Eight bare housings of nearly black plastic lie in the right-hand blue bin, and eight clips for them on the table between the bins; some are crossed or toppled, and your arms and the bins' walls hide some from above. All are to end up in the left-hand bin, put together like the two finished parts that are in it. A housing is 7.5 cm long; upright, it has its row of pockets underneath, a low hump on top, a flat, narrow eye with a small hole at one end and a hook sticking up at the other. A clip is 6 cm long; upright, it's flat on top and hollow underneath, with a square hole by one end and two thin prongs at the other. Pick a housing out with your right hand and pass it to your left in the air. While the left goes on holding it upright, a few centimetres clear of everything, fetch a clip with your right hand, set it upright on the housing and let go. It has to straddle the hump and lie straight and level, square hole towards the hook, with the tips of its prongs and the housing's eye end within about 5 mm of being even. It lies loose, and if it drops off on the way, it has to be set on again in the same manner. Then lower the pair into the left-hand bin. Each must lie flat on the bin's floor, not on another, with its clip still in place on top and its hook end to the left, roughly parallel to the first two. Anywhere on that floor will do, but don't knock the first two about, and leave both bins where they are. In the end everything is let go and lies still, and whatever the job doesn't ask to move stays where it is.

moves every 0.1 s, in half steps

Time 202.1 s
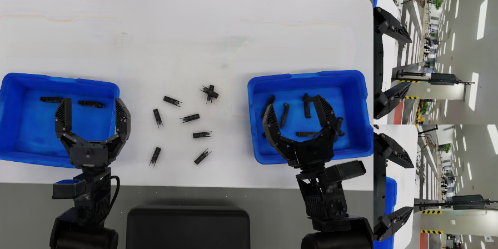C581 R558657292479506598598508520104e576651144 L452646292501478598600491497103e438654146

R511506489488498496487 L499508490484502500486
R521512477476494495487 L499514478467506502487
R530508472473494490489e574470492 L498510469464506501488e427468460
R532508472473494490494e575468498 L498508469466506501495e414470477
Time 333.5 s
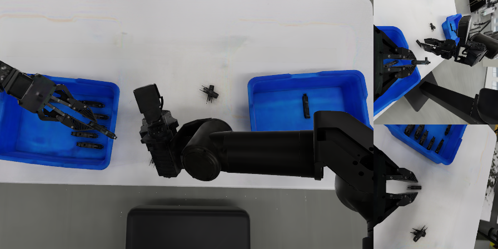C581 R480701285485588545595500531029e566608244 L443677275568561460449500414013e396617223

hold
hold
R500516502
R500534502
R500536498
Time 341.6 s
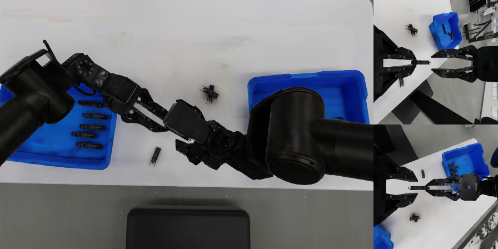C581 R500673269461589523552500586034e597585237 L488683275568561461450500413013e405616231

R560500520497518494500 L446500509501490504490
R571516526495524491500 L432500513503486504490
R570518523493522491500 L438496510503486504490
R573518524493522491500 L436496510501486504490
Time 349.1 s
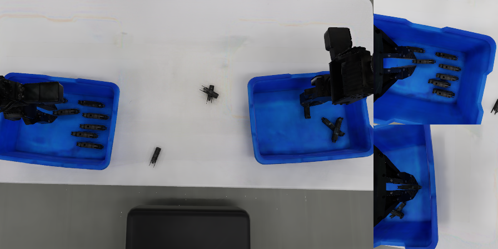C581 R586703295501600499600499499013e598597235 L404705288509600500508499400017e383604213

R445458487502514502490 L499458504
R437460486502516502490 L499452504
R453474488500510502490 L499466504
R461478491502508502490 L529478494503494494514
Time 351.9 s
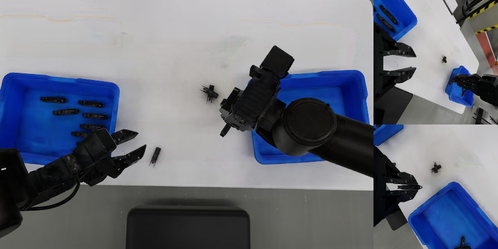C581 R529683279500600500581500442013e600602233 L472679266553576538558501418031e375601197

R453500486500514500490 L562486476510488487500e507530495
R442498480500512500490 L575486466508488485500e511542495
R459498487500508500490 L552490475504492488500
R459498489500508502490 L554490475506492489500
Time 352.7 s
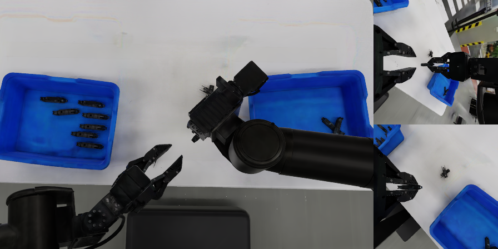C581 R513683274500600500570500429013e588606238 L495674258556561556570500429031e380615197

R492500497 L526518505
L516520516
L514514514
L511512511
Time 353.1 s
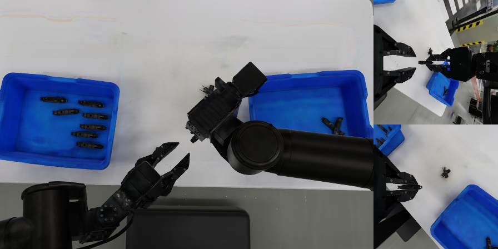C581 R513683274500600500570500429013e588606239 L498678260556561555570499429031e383620199

L509510511
Re499490504 L509510509
Re499488504 L509508507
L509508507
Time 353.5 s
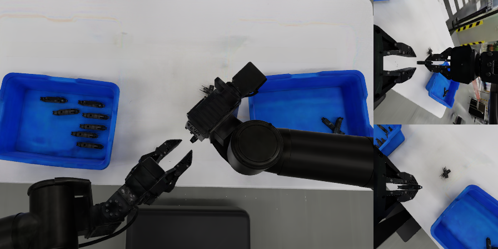C581 R512683274500600500570500429013e587605239 L500680262556561556571499429031e385622200

L507506507
L503502504
L502500500
hold
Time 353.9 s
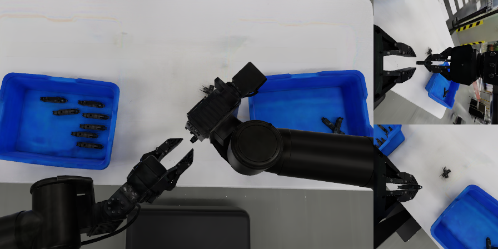C581 R512683274500600500570500429013e587605239 L500680263556561556571500429031e386623201

hold
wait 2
L509508507
L520514515500502500500
L518516517
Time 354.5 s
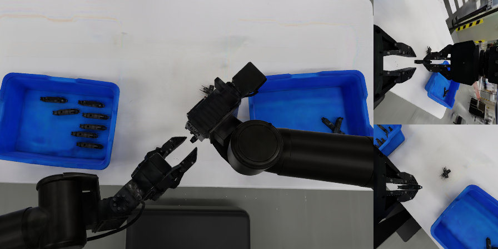C581 R512683274500600500570500429013e587605239 L502682264557561555570500428031e387625202

L514514516
L509512511
L507508509
L501506506
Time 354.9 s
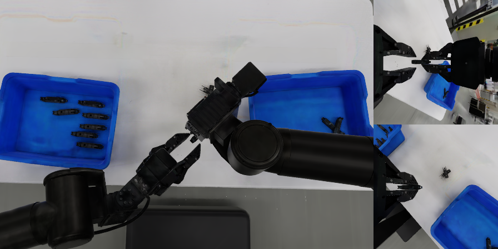C581 R512683274500600500570500429013e587605239 L505684266557561555570500428031e390627204

hold
L500500500500500500469
L500500500500500500469
L500500500500500500478
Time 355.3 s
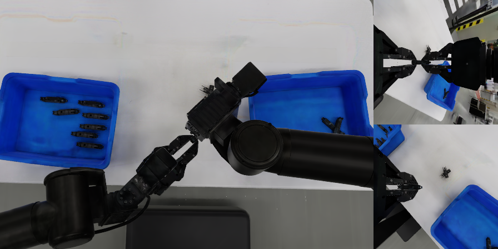C581 R512683274500600500570500429013e587605239 L505684266557561555570500428013e390627204

L500500500500500500487
L500500500500500500487
L500500500500500500487
R500500500500500500518
R500500500500500500518
R500500500500500500515
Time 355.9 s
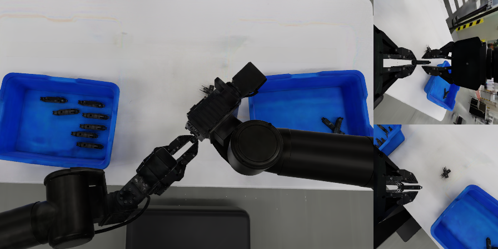C581 R512683274500600500570500429024e587605239 L505684266557561555570500428013e390627204

R500500500500500500506
hold
hold
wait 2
R500488500
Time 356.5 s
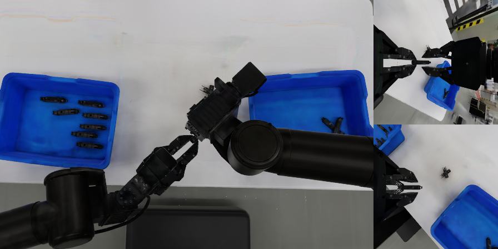C581 R512683274500600500570500429029e587605239 L505684266557561555570500428013e390627204

R500478500
R500460502
R502452502
R528454504 L502500502500512500490
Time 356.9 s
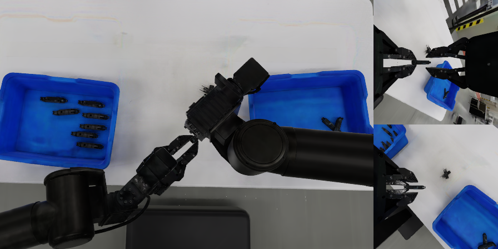C581 R513675273500600500571500429029e589601239 L505684266558561554568499427013e390627204

R556462503 L502500502500522500490
R572466504 L495502509502524502490
R568464503 L495502505502524502490
R566464503 L495502507502524502490
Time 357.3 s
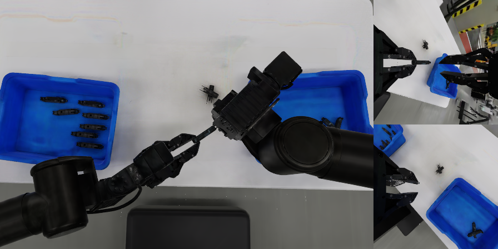C581 R526668273500600500570500429029e600597234 L506684266567561542554500416013e388623206

R566464503 L497502508500524502490
R568464501 L497502510500524502490
R568464501 L496502512502526500490
R568464503 L498502512502526500490
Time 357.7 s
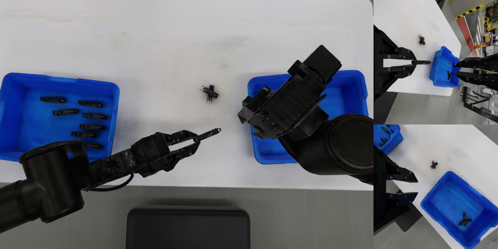C581 R539662273500600500571500429029e609593227 L506684267574561529536500407013e388620209

R540478503 L500504518500530502490
R514492504 L505500523500534500490
L502500531502536500490
L502504529502536502490
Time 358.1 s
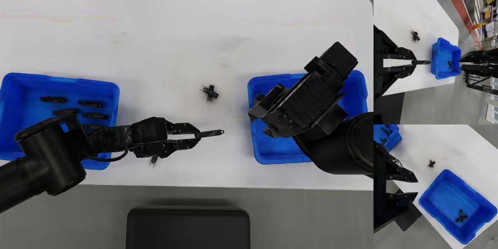C581 R542660274500600500570500429029e612592224 L507684269579561511513500401013e391620215

R477514493502494498500 L503502527502530502490
R451530487506490499500 L503502523500526500490
R436542477506488499500 L502504518500524500490
R464528483502494498500 L500504514500514500490
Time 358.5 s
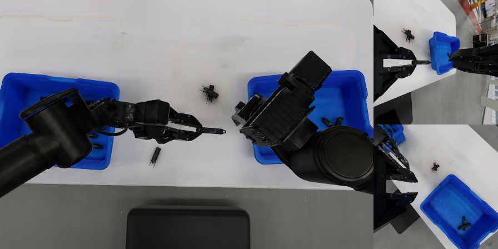C581 R534664272500600505574503433029e607594228 L508684273579561493491500400013e398620222

R462528485502492498500 L500502514500514500490
R451534487506492497500 L500502512500522502490
R439542476506488497500 L504502519502524502490
R464528483504492499500e473496521 L502502516502514500490e526510514
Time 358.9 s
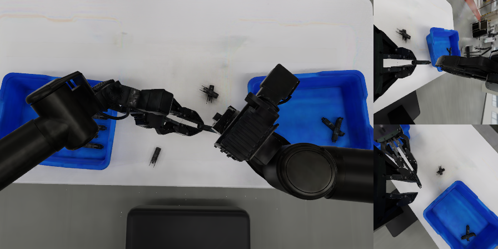C581 R525669270502600509578505437029e602597233 L509684275577561482477500403013e403620227

R464528485502492498500e471494522 L500502514500514500490e528512514
R455530490506492497500 L500502512498520500490
R440538482508488499500 L504502519500524500490
R466528485504494499500 L500502516502514500490
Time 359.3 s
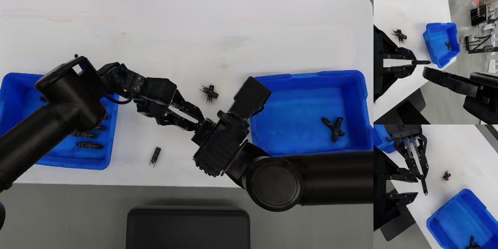C581 R515675268501599514581507442029e594598237 L509684277574561471463500407013e411622231

R464528483502494498500e461498521 L500504514500514500490
R451534485506492499500e448498525 L500504512500522502490
R442538482508488497500 L506502517502524500490
R467526490504494497500 L500502514500512500490
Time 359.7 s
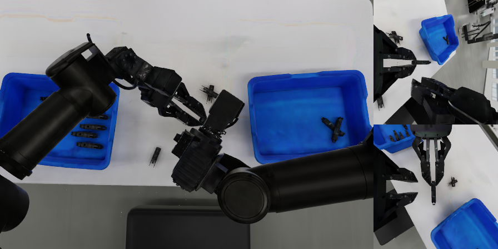C581 R506681265501598518585509448029e584599242 L510684279569561461450501414013e421622236

R465526489504494499500 L497504510
R453534490506492499500 L496502503
R440542478506488499500e431512517
R465528487504494499500e456498512
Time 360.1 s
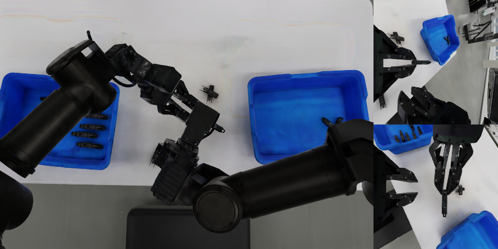C581 R495687261500597522588511454029e573602245 L510684280568561460449500414013e422622237

R469524490504494499500
R456530494508492499500
R448536483506490499500
R463530487504494499500
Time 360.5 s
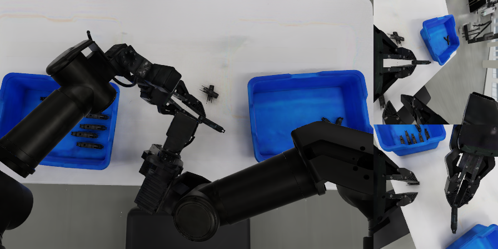C581 R486693260499596527590513459029e564604246 L510684280568561460449500414013e423622237

R475528493504496501500
R481528493
R485526492502498498500
R486522496
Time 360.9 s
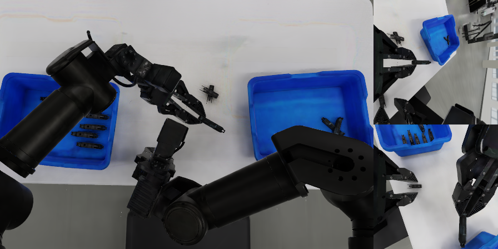C581 R482697258498596529591514461029e559607245 L510684280568561460449500414013e423622237

R490518497502498500500e493524493
R492516497e499524492
R495516495500498500500
R492514497
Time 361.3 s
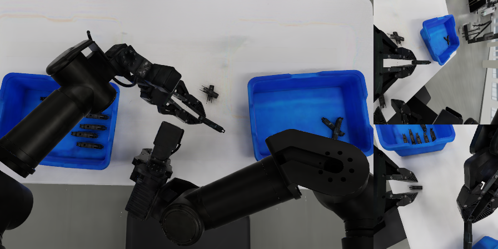C581 R480700258497595530592514463029e557610244 L510684280568561460449500414013e423622237

R490514497
R494512497
R498506498
R502504498e503512496
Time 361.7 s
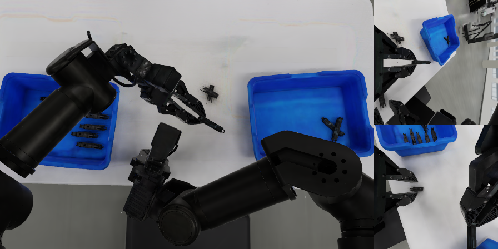C581 R479701258497595530592514463029e556611244 L510684280568561460449500414013e423622237

Re504512497
R502504500
hold
hold
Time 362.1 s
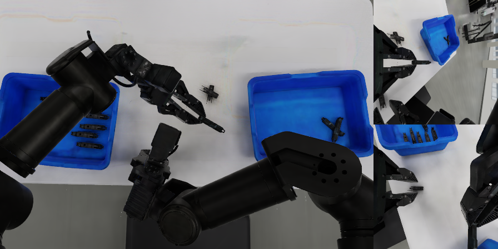C581 R479701258497595530592514463029e556613243 L510684280568561460449500414013e423622237

hold
hold
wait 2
R500516502
R499534504
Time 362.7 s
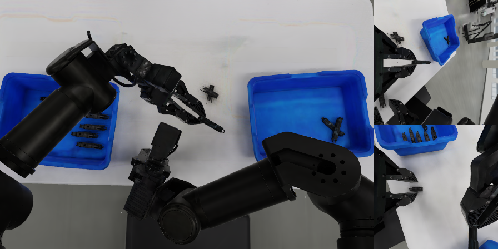C581 R479703258497595530592515463029e557614243 L510684280568561460449500414013e423622237

R502536500
R501530496
R499520496e504526486
R499514496e508526487
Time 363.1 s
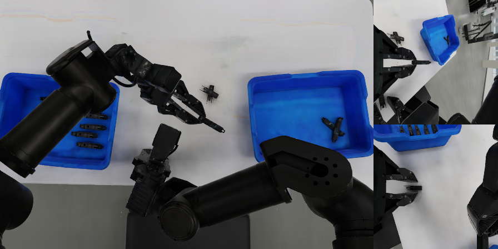C581 R479708258497595531592514464029e556617241 L510684280568561460449500414013e423622237

R501510496
hold
R500500500500500500471
R500500500500498500471
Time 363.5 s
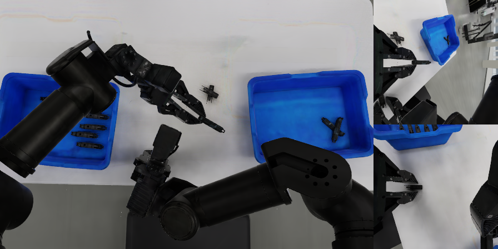C581 R479709258497595530592514463017e557619240 L510684280568561460449500414013e423622237

R500500500500498500479
R500500500500500500487
R500500500500500500487
R500500500500500500487
R506478501500498500490
R512456502500494500490
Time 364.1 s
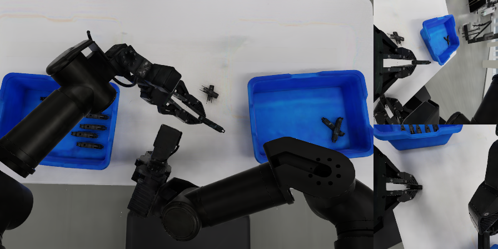C581 R480707258497595530593514465014e559617241 L510684280568561460449500414013e423622237

R531448506502486500490
R549452509502478500490
R557460510500478500490e584462503
R559460508500478500490e585460497
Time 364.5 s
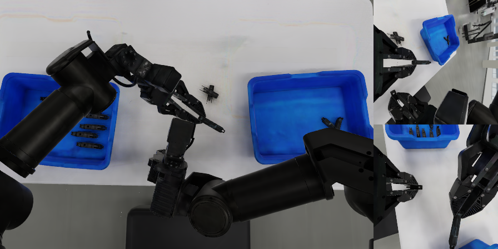C581 R488699258493595529596514477014e571610243 L510684280568561460449500414013e423622237

R559458508500476500490
R561456510502474500490
R539474507502486500490
R542476506500486500490
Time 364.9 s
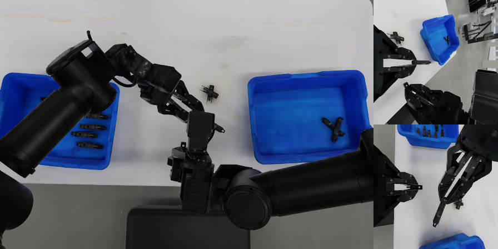C581 R499692259488595528599514493014e587600240 L510684280568561460449500414013e423622237

R550468501498478500490
R567458513502478498490
R539472509502486500490
R539474507500484500490e546476472
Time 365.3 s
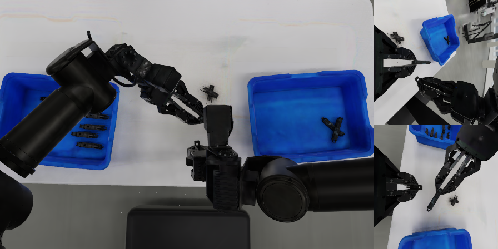C581 R509686260484596525599514507014e598592236 L510684280568561460449500414013e423622237

R552468503500474500490e557468463
R556462516502478500490
R542468518502474498490
R534476517502466498490
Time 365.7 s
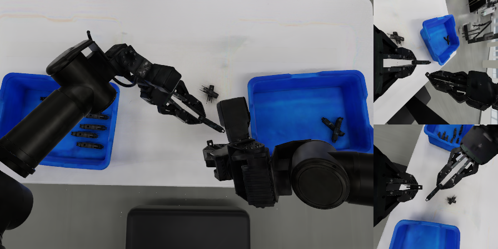C581 R517680260480596521596515524014e606586230 L510684280568561460449500414013e423622237

R529478522502464498490
R527480522502464498490
R525482522502464498490
R527482522500464498490
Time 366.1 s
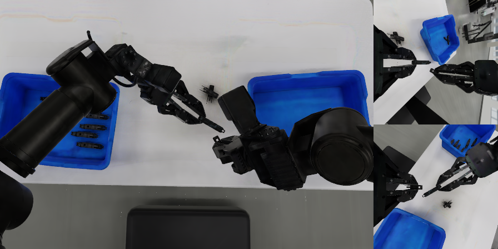C581 R521677263475596515586514550014e608579229 L510684280568561460449500414013e423622237

R525480522500462498490e498490500
R523478523502462500490e498494502
R519480521502464500490 L517500490
R524482519502464498490 L535500480
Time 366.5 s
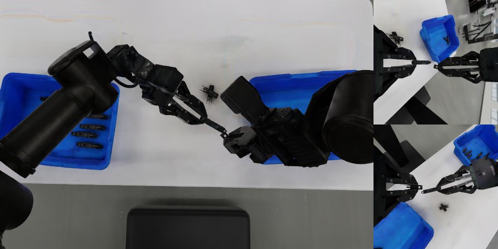C581 R527673266472596507566514574014e607577229 L512684279569561460450500413013e423622237

R517480520502464500490 L542500473
R516482518502468500490 L536502472
R510486513502478498490 L525502481
R501502508500492498490 L509502491
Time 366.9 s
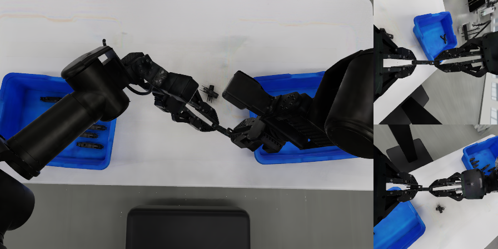C581 R530670268471596502550514585014e606575230 L518683275569561460449500414013e423623237

R493514507
R493520505
R496520503
R496518503
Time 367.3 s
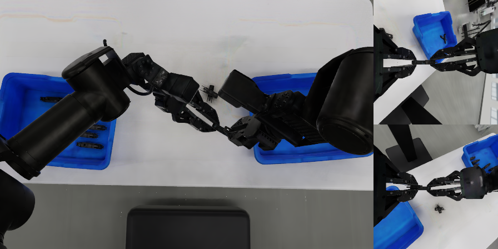C581 R529673269471596501550514585014e605576231 L518683275568561460449500414013e423623237

R494516503
R496516501
R496514501e500516502
R498510502e500514500
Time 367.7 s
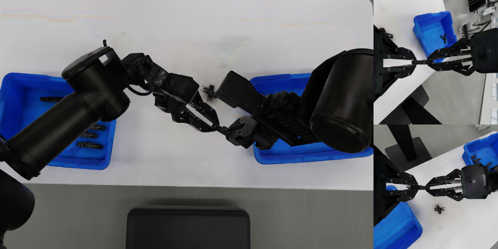C581 R528676270471596501550514585014e604578232 L518684275568561460449500414013e423623237

R498504502
R500500502
hold
hold
R494502501
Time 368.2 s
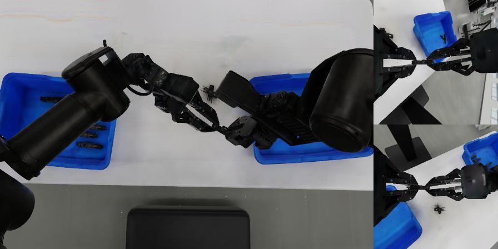C581 R528676270471596501550514585014e604579232 L518684275568561460449500414013e423623237

R490506503502500502490
R492504501
R496506501
R496508503
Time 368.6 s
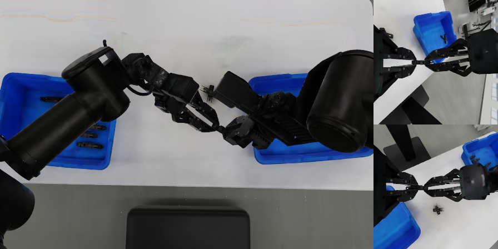C581 R526677270470596502550514585014e603579232 L518684275568561460449500414013e423623237

R496508503
R498508502
R500506500
R500508498
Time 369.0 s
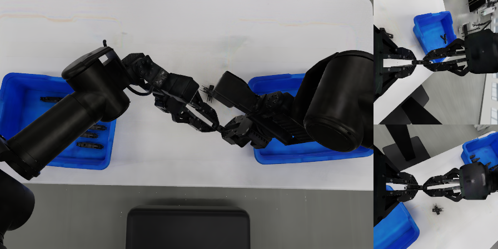C581 R526678271470595502550514585014e603580233 L518684275568561460449500414013e423623237

R500506500
R500506500
R500504500
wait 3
R500502500500500500521
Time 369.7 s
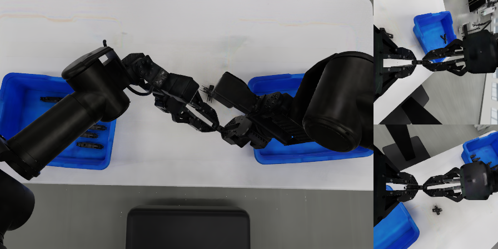C581 R526679271470595502550514585014e603580233 L518684275568561460449500414013e423623237

R500502500500500500521
R500500500500500500518
R500500500500500500508
hold
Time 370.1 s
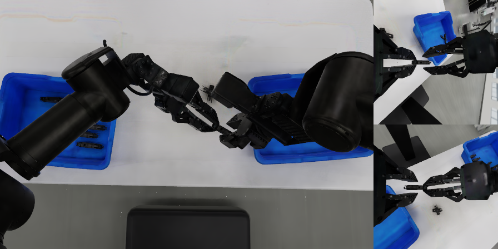C581 R526679271470595502550514585033e603580233 L518684275568561460449500414013e423623237

hold
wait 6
R504488499
R506478499
R512462502
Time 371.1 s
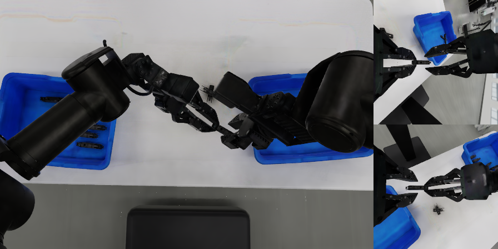C581 R527677270471596502550514585034e604579232 L518684275568561460449500414013e422623236

R514450502
R528472504504510501491 L471500502502496502490
R542498506508520501491 L441498502503492504490
R551514499506524501492 L425498504501488504490
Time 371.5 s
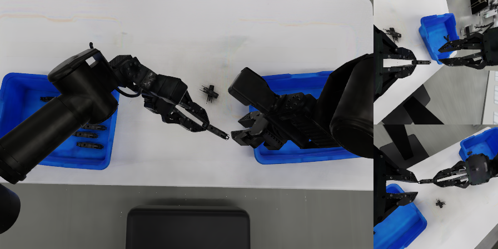C581 R533673272471595508558511581027e609578227 L510684276568563464453500412013e416622234

R535512495502516500500 L454496500502494502490
R533512496502516500500 L453496502502494502490
R540512499506520501500 L443494503502492502490
R553518495506524501500e541526451 L425496506502488502490
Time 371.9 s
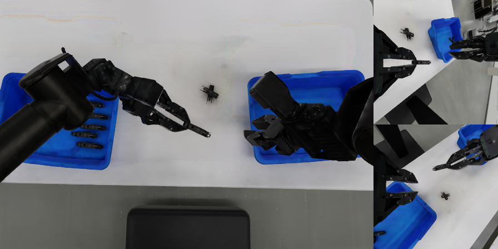C581 R542675272473595516568508573025e615580220 L498684276569565468458500409013e406619230

R535512495502516502500e527522465 L453496502500494500490
R531510496502518502500 L453496502500494502490
R540510501506522501500 L443494503502492502490
R551516497506524499500 L425496506502488502490
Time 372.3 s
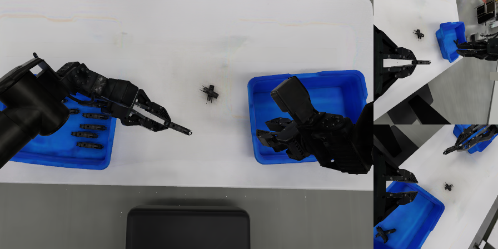C581 R548677272474594522577506564025e621583214 L488684277569567472463500407013e399617226

R533512494502516498500 L453496502502494500490
R531512494502516500500 L453496502502494502490
R542512500506522501500 L443494503502492502490
R553518495504524499500 L427496506501488504490e466494465
